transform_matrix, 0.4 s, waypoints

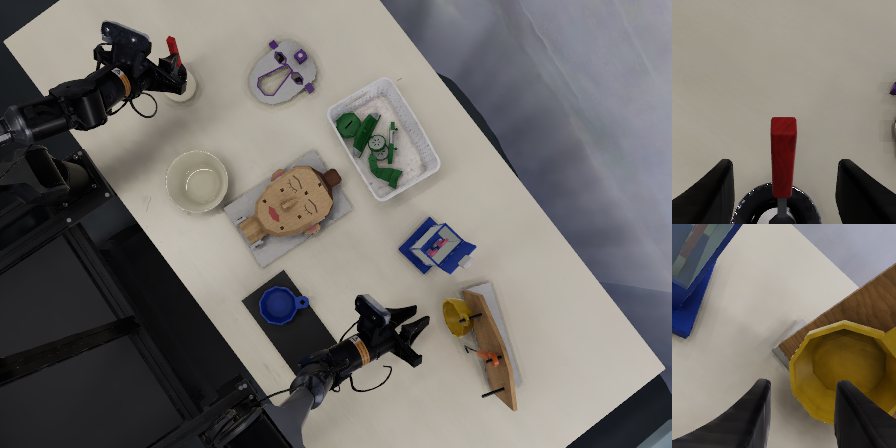R 397 -330 100, 88 -19 -43, 15 -75 64, 28. L 307 343 177, 60 36 -71, 51 -86 -1, 44. Camera 348 -131 1175, 3 3 -100, 80 -60 0
right matrix: 0.447 0.152 0.882 0.397 0.631 -0.753 -0.190 -0.330 0.635 0.641 -0.432 0.100; gripper: 0.028
left matrix: 0.614 0.512 0.600 0.307 0.361 -0.859 0.364 0.343 0.702 -0.007 -0.712 0.177; gripper: 0.044

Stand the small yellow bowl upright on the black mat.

right matrix: 0.431 -0.003 0.902 0.395 0.710 -0.615 -0.341 -0.379 0.556 0.788 -0.264 0.122
left matrix: 0.614 0.513 0.600 0.307 0.361 -0.858 0.364 0.343 0.702 -0.007 -0.712 0.177; gripper: 0.045
